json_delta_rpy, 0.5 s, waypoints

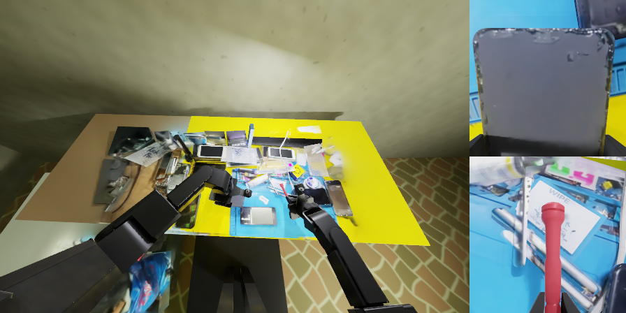R 367 -219 56, 63 20 -75, 31 -95 1, 10. L 378 46 47, -5 -14 -99, -97 23 1, 73. Base. Camera 218 24 677, 50 0 -87, 0 -100 1

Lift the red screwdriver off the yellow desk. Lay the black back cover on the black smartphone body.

{"right": {"position": {"x": 4.5, "y": 3.1, "z": 13.5}, "rotation": {"roll": 0.7, "pitch": -0.6, "yaw": 13.4}, "grip": 0.03}, "left": {"position": {"x": -23.5, "y": -49.1, "z": 2.5}, "rotation": {"roll": 0.1, "pitch": -0.7, "yaw": 6.0}, "grip": 0.67}, "base": {"forward": -0.1, "left": -0.1, "turn_left": 0.0}}
